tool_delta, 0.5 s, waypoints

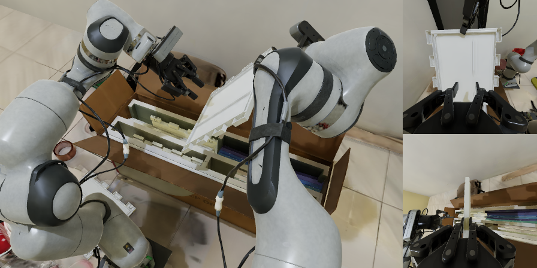R 155 534 545, -31 75 59, 77 56 -31, 17. L -12 626 600, 77 56 -32, -39 2 -92, 50. Camera 1282, 0 82 57, 100 0 0

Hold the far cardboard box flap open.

R513502509503492475483 L455440481498497500499
